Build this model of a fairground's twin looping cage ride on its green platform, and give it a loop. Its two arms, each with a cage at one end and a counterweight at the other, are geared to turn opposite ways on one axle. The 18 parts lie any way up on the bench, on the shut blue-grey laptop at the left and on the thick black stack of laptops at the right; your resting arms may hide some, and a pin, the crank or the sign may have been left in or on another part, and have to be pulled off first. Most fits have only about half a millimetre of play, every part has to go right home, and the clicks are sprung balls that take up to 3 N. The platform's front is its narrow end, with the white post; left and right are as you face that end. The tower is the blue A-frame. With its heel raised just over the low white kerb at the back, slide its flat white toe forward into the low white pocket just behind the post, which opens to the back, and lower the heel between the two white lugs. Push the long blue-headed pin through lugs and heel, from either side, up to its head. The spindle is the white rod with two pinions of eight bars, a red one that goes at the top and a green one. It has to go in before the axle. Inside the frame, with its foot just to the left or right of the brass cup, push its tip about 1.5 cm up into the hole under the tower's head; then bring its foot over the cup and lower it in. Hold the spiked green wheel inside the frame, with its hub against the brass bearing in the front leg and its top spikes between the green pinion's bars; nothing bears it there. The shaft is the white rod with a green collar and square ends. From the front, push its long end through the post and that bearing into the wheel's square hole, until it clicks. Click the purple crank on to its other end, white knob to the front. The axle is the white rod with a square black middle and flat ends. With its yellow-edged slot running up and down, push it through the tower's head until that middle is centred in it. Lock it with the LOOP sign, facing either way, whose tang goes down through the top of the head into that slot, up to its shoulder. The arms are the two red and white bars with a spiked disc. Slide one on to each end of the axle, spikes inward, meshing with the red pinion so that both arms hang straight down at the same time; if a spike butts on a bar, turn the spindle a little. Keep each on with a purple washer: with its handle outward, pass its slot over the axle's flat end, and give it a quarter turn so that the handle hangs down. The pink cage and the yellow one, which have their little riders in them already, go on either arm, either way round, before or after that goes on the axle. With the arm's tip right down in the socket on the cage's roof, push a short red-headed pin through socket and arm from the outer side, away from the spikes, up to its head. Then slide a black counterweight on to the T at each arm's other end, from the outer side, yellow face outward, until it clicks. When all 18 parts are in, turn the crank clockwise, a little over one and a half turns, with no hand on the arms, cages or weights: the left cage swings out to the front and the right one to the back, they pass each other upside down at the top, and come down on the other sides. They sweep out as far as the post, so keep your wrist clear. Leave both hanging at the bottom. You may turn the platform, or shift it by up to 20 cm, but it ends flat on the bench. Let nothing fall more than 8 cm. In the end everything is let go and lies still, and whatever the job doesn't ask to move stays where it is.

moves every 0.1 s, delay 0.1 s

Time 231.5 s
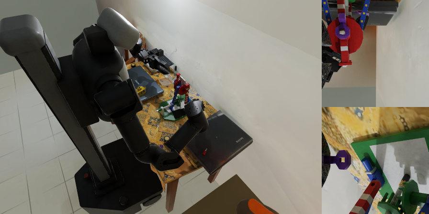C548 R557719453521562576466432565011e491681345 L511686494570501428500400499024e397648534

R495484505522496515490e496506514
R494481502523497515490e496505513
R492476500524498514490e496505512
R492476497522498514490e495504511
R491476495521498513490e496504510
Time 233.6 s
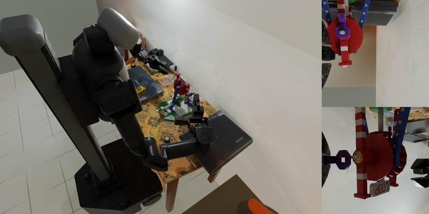C548 R548696452502499600499400499011e485686352 L511686494570501428500400499024e397648534

R494503504
R497500504e500498489
R497500505e500497487
R493502504
R494501505
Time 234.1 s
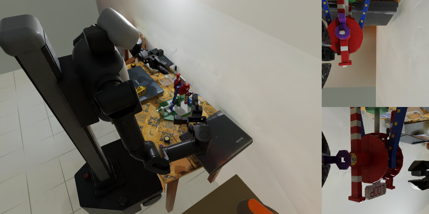C548 R546696454502499600499400499011e485685348 L511686494570501428500400499024e397648534

R497501504
R497500505e499499495
R497501504e499499494
R496501504
R496500504
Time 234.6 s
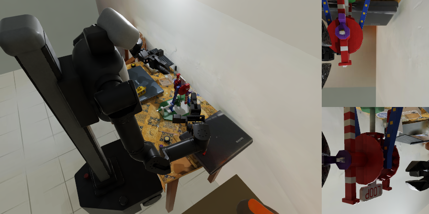C548 R545696456501499600499400499011e484685347 L511686494570501428500400499024e397648534

R497500503
R498500501
hold
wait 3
R500502500496501507490
R500503499492501513490
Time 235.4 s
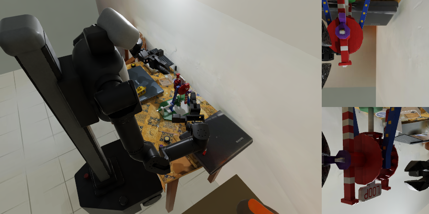C548 R544696457501501600501400501011e484685347 L511686494570501428500400499024e397648534

R500504499491501515490
R499504500491500515490
R498504500492499515490
R498504500492500514490
R498504500491500514490
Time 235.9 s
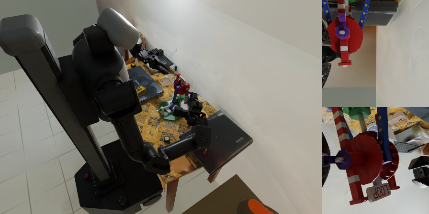C548 R545699456500519598531407518011e483685346 L511686494570501428500400499024e397648534

R496503500491499515490
R496503499491500515490
R496503499492500514490
R496502499492499514490
R497503499491500515490
